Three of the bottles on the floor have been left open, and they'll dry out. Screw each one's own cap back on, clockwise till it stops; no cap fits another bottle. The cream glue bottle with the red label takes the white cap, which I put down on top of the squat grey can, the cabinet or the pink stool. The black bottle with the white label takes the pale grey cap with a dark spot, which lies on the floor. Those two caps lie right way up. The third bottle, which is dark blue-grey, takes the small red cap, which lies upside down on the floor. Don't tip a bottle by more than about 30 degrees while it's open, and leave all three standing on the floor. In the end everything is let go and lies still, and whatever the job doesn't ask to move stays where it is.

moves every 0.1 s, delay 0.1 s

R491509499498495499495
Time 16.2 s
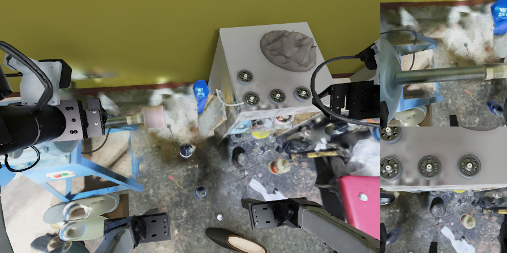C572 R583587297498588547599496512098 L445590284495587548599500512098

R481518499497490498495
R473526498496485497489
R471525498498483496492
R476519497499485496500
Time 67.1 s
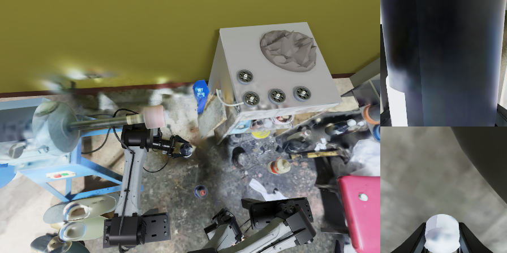C572 R550750212499600501424500435027 L505725293596524485514504599067

R500479500
R486474499499503502490
R469476497497507505490
R459479496496509506490
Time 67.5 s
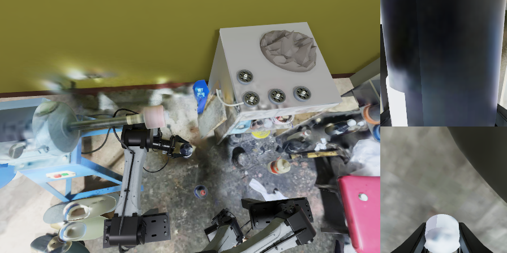C572 R548745211498600501423499436027 L505725293596524485514504599067

R458483499496511506490
R456486499495511506490
R453488499494511507490
R461490497495508506490
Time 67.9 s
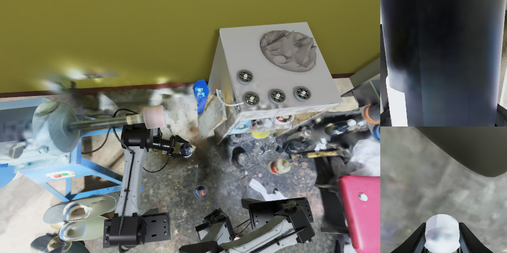C572 R537741212492600499416493446027 L505725293596524485514504599067

R461489497494508506490
R460489499494509506490
R452487501493511507490
R459488500494508506490
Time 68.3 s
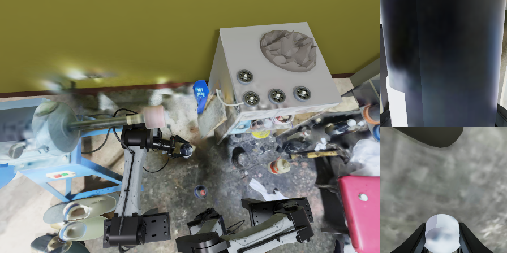C572 R526740212487599496412486455027 L505725293596524485514504599067

R458487501494508506490
R458487504494509506490
R451485507493511508490
R458485504494509507490
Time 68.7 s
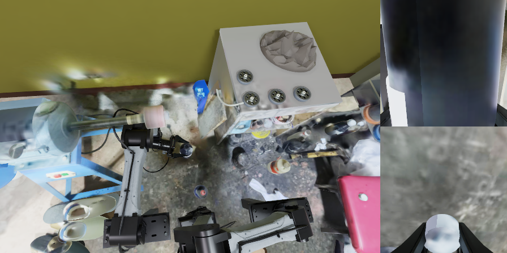C572 R515738214482598493409480464027 L505725293596524485514504599067

R459484507494508507490
R459484510493509506490
R453482516492511507490
R459482511494508507490
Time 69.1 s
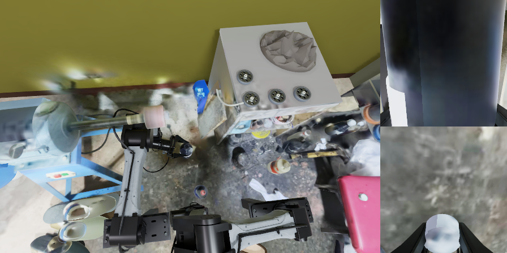C572 R505737217477597491407475475027 L505725293596524485514504599067

R462480515494508508490
R466479521494508506490
R465478529493510506490
R467479522494508507490
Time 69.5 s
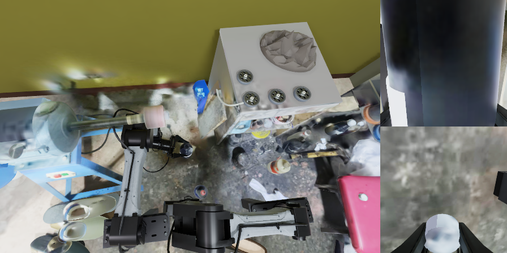C572 R497734223472595489405471486027 L505725293596524485514504599067

R472476523495506506490
R479475527495506504490
R479472535496507504490
R478474529497505505490
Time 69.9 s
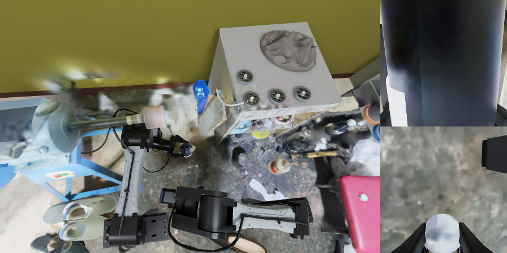C572 R493731232470595488405470497027 L505725293596524485514504599067

R482473528498503504490
R490472530498503502490
R493470536498504502490
R489473530499503504490
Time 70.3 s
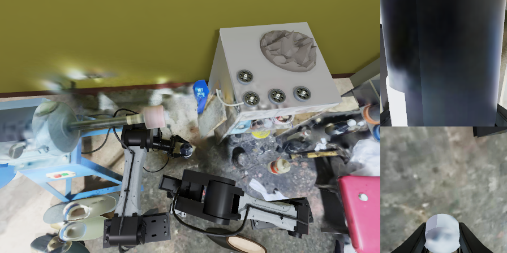C572 R493726241472595488404472506027 L505725293596524485514504599067

R492473529500502503490
R499472529499502500490
R501469535500502500490
R494472531501502503490
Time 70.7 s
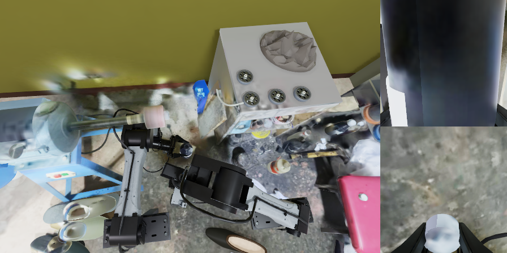C572 R496721250476596488403477513027 L505725293596524485514504599067

R495472531501501503490
R500471531501502501490
R504468537501503500490
R497472533502502502490
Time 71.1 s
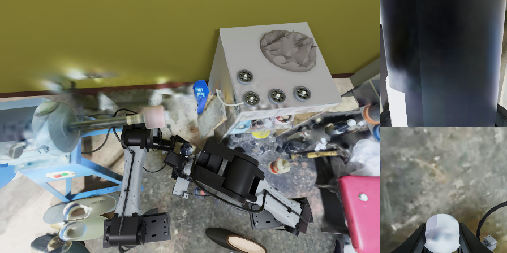C572 R500715259480597488403482519027 L505725293596524485514504599067

R497471533504501501490
R501470534504502499490
R505467539505503498490
R499471537506502501490
